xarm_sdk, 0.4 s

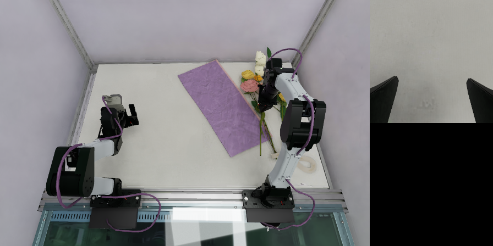R 388 -325 83, 21 -2 -98, 16 99 1, 5. L 361 299 90, 93 2 -37, 5 -100 8, 87. Camera -172 7 950, 49 2 -87, 1 -100 -2
right.set_servo_cartesian([387.9, -324.7, 83.0, 179.3, 11.9, 170.4])
right.set_gripper_position(48)
left.set_servo_cartesian([360.9, 298.9, 90.1, 167.3, -67.5, 14.8])
left.set_gripper_position(850)

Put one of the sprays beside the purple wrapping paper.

right.set_servo_cartesian([350.5, -256.4, 102.0, 179.8, 13.1, 162.5])
right.set_gripper_position(0)
left.set_servo_cartesian([360.9, 299.0, 90.3, 167.3, -67.5, 14.8])
